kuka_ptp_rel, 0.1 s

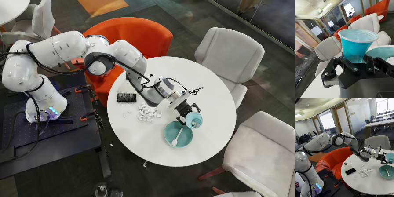R joints -10 72 -11 -69 -101 131 -9, 738 -386 139, 33 -91 -26, -87 -18 -46, 72. Camera 296 -700 1062, 22 52 -83, 93 -36 2

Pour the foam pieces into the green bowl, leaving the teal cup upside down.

GRIP(71.7)
